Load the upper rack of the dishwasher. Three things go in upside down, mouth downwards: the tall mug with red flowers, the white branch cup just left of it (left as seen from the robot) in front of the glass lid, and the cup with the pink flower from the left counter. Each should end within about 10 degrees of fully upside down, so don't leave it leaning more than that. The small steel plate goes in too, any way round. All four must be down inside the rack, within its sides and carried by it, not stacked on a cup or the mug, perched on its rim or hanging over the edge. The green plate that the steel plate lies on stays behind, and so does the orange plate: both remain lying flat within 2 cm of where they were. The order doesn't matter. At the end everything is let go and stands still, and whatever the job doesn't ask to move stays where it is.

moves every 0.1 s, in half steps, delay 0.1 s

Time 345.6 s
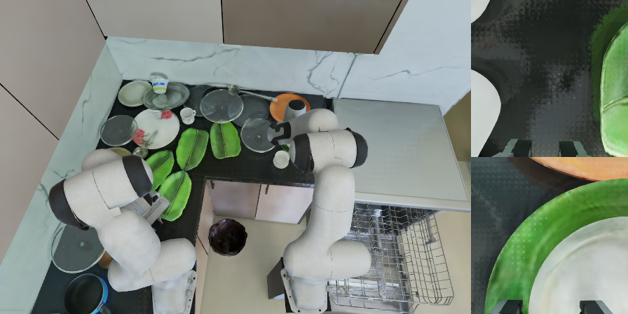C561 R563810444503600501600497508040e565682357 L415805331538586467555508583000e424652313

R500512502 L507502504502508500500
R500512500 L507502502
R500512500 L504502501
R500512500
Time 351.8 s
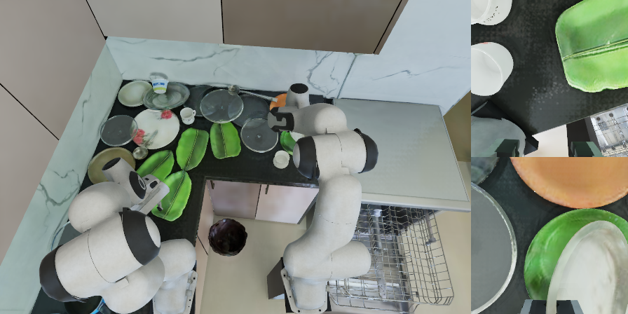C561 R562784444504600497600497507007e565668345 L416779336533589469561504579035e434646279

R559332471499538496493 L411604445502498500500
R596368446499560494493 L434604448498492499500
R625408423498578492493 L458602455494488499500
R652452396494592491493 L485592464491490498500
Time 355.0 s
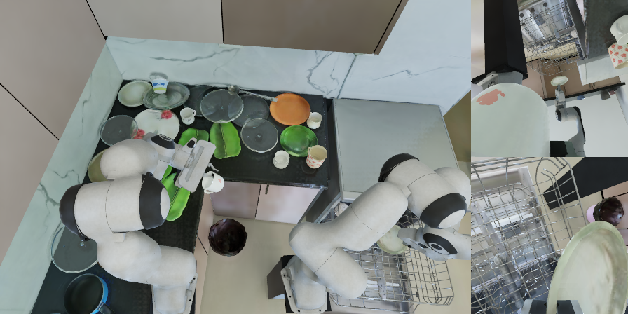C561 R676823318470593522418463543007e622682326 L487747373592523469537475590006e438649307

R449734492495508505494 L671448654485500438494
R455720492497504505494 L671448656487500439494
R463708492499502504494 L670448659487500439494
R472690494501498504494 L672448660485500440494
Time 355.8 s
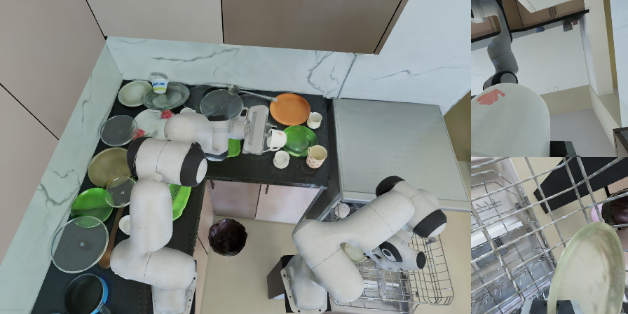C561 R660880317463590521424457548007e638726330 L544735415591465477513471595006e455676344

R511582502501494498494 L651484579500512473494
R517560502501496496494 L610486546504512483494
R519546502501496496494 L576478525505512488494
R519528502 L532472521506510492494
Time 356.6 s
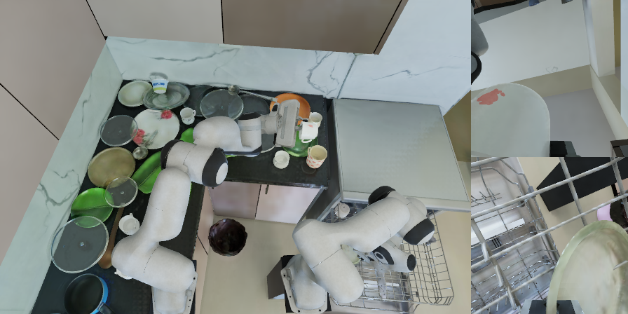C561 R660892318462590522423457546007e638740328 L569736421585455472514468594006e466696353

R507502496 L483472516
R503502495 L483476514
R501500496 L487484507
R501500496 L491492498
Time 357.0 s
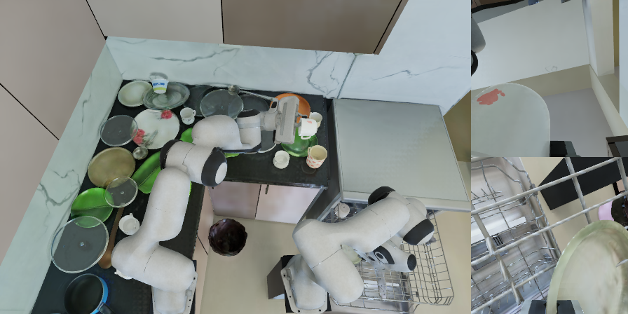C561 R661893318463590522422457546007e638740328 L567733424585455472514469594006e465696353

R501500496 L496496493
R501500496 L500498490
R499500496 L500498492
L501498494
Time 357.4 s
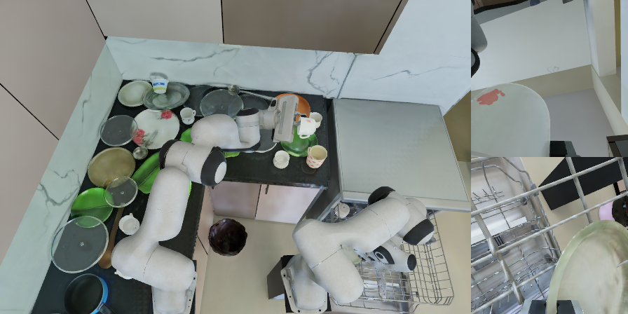C561 R661893318463590522422457546007e638740328 L567733423584455470516468593006e465696354

L499498496
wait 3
R498500499500498500523
R498498499500498500523
R498498500500500500521
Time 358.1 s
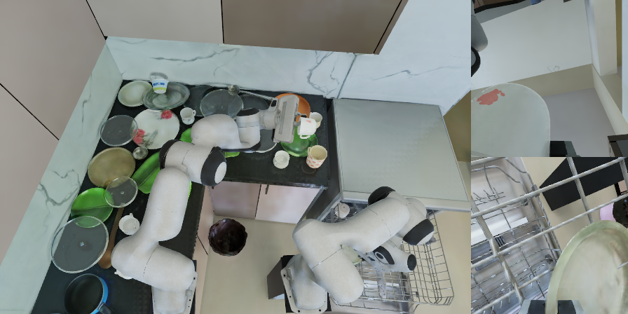C561 R661893317464591521422458546031e638740328 L567733423584455470516468593006e465696354

R499496504
R501494506
R501494506
R501494506
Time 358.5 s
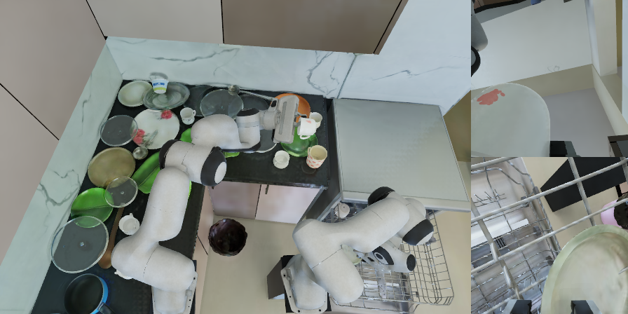C561 R661893317464591521422458546028e638741328 L567733423584455470516468593006e465696354

R501494506
R499494504
R497494505
R502482501502498501500
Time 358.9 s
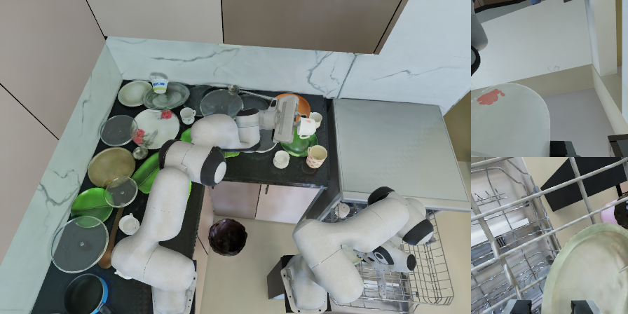C561 R661893317464591521421458546028e638740328 L567733423584455470516468593006e465695353

R506470499503496503500
R512444491504484499500
R516422480505474497500
R510394473506454492500
R503376470508438490500
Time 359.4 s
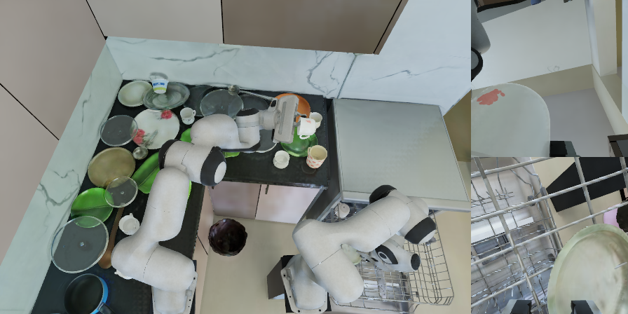C561 R665887315465592519416460536028e638734329 L567733423584455470516468594006e465695353

R495350470507422488500
R487332472507414486500
R486322477508408484540
R486318483508406484540
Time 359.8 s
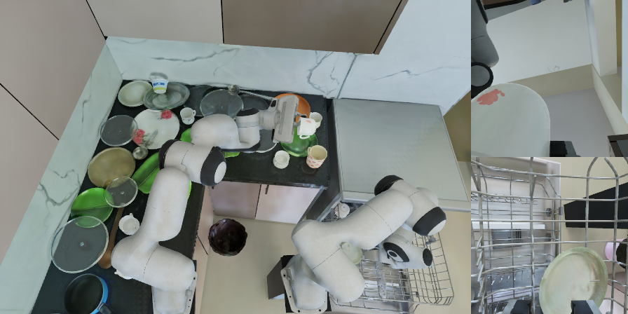C561 R668867312467594509406467497042e635717332 L567733423584455470516468593006e465695353

R489322490508406484536
R495326495508406484515
R498330499510406483500
R502334501510406483500
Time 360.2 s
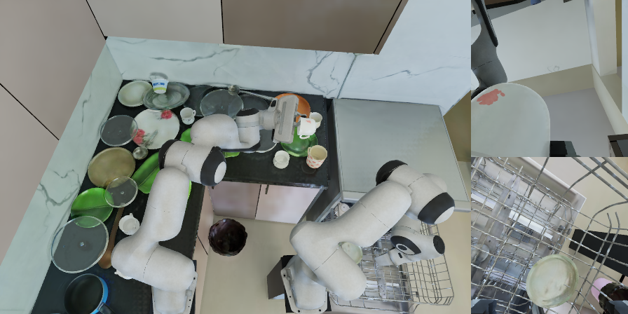C561 R671843312474596499415476452077e627696333 L567733423584455470516468593006e465695353

R503336503510406483500
R503338503510406483500
R496342509513408487500
R489344515516410488500
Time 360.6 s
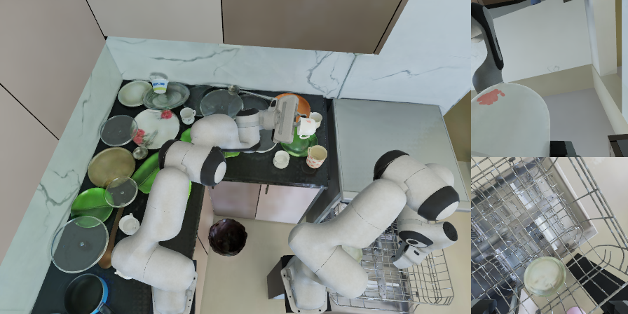C561 R675821314484598494446486417077e617677329 L567733423584455470516468593006e465695353

R473348533524414496500
R461350551531418501500
R444354583544424512500
R433356607552430520500
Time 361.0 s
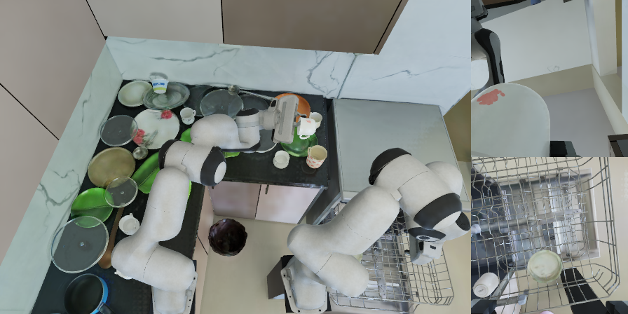C561 R673800322486599501484499401077e605662319 L567733423584455470516468593006e465695353

R430362636559438525500
R433368656562446526500
R434384672563452532500
R440396679562456535500
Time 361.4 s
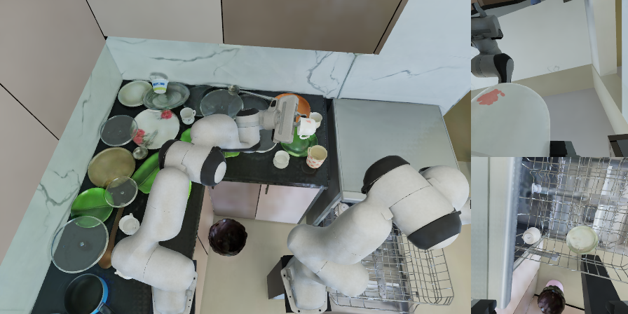C561 R663780345469592524511529405077e595654309 L567733423584455470516468593006e465695353

R444410676558456537500
R447418673556456538500
R441422664557452540500
R437426659557450542500
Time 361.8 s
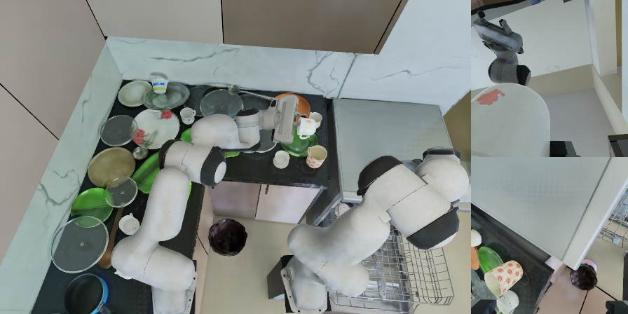C561 R650762376442570541523562425077e594654311 L567733423584455470516468593006e465695353

R424430644560448543500
R414432632560446545500
R399432611560446545500
R390432597561446547500
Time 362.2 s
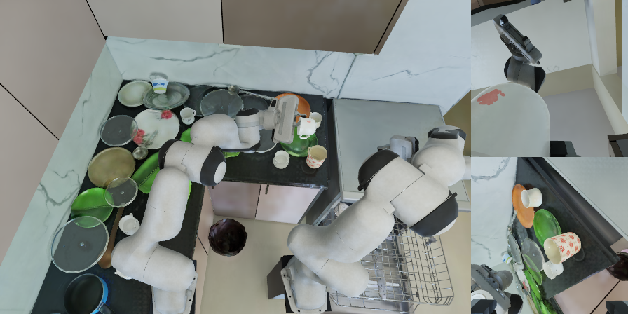C561 R635750394420546539524584451077e597657317 L567733423584455470516468593006e465695353

R379434580562448545500
R375436569562452545500
R370446566555456542500
R367454565551460539500
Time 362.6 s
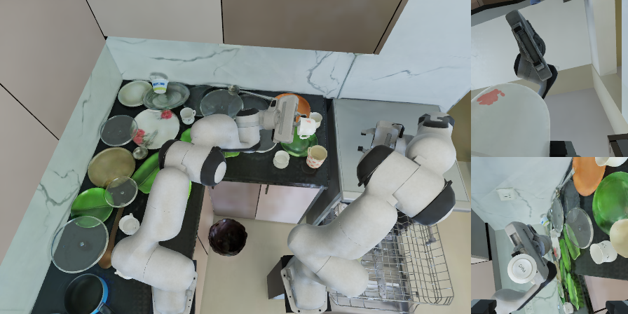C561 R614739405405516525512598483077e599661323 L567733423584455470516468593006e465695353

R370474560538470528500
R371488554525478519500
R388500537513486511500
R400502522506492507500
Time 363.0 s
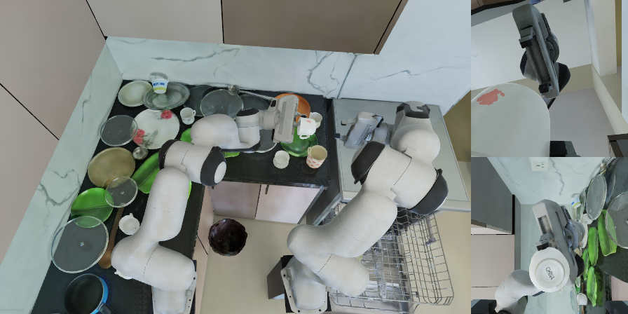C561 R593735414401502512502600499077e597662328 L567733423584455470516468593006e465695353

R429506505503496503500
R449506494500498502500
R473504490
R488500493
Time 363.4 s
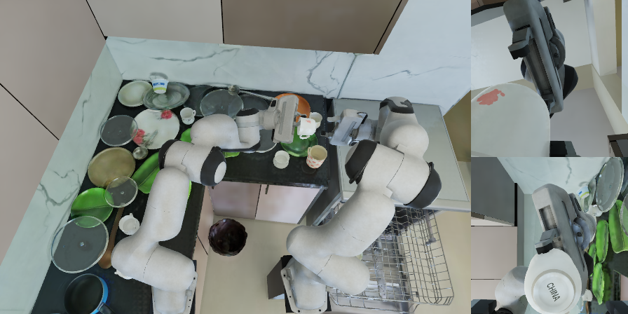C561 R583736415400500507500600499077e595662330 L567733423584455470516468593006e465695353

R495500495502506500500
R497500497502506500500
R497500497501506498500
R497502497
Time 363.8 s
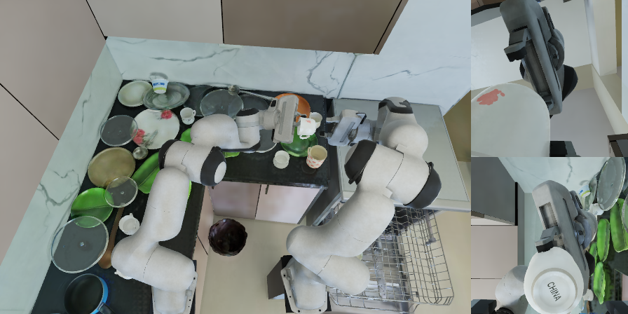C561 R583736415400500507499600500077e594662329 L567733423584455470516468593006e465695353

R499500496
hold
hold
hold
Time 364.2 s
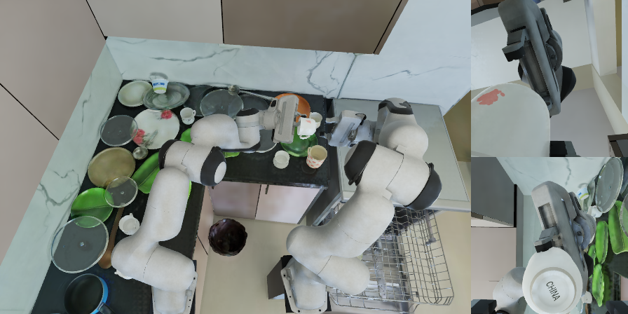C561 R583736414400501509501600500077e594661328 L567733423584455470516468593006e465695353

hold
hold
hold
hold
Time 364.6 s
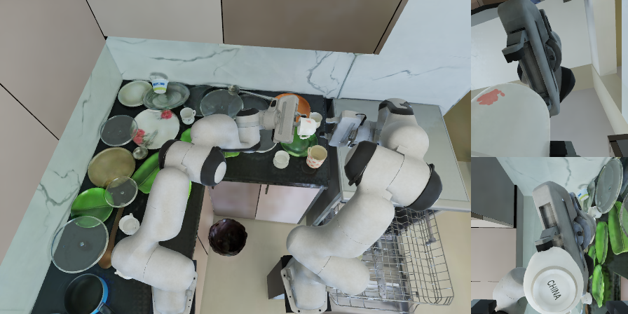C561 R583736414400501510501600500077e593661328 L567733423584455471516468593006e465695353

R489504507
R480504511500502500500
R464504511
R452504507
R450502504
R451500502
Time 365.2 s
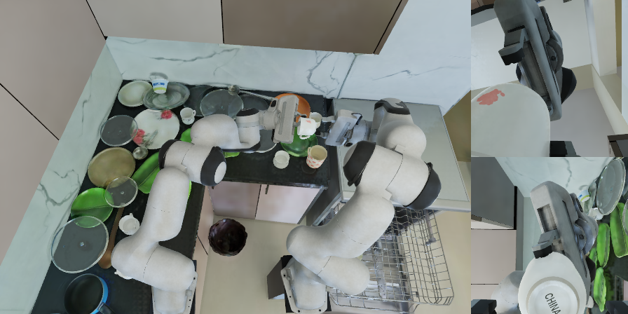C561 R578737416401500511500600500077e592660328 L567733423584455471516468594006e465695353

R454498499
R456498498
R462496497
R466496494500498500500
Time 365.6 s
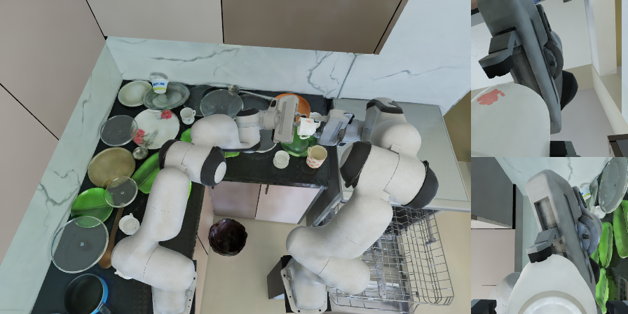C561 R571737416401500511500600500077e590659327 L567733423584455471516468594006e465695353

R476498495
R485498497
R494500499
hold
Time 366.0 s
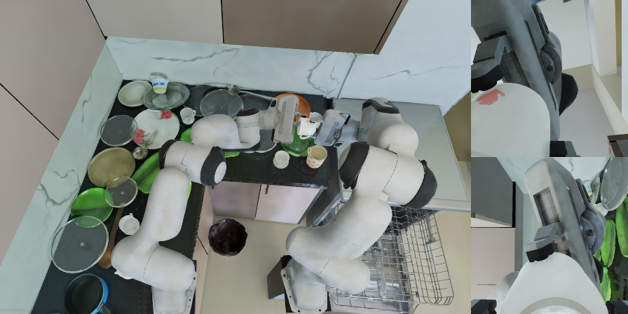C561 R569736415400499510499600500077e589659327 L567733423584455471516468594006e465695353

R496498499500500498460
R496498499500500498460
R496496499500498500460
R496498499500498500460
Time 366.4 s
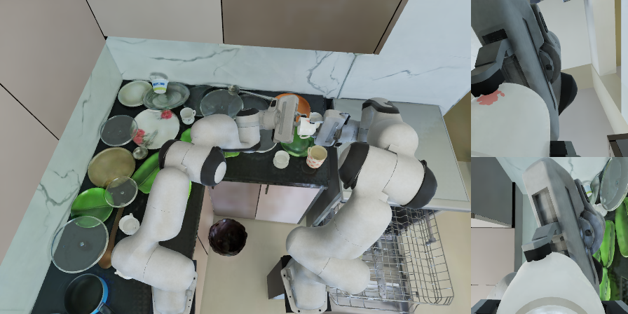C561 R569737415401500510500600500067e589659327 L567733423584455471515468594006e465695353

R496498499500498500460
R496498499
R496498499
R496498499
